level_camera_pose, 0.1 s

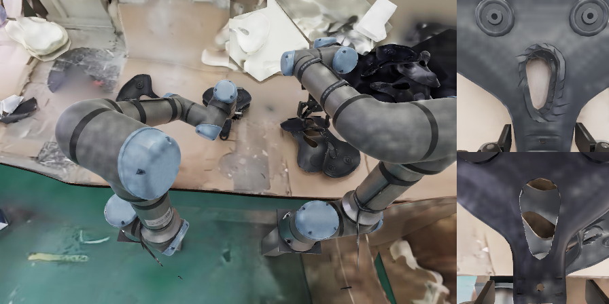R 369 809 543, 8 83 -56, 100 -5 7, 87. L 4 877 617, 1 95 31, 100 1 -4, 66. Camera 959, 2 89 46, 100 -2 0
R592702386508583444600495507087 L501719404501595531600501496066

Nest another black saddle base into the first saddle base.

R593706383508583444600495507087 L501723404501595531600501496026
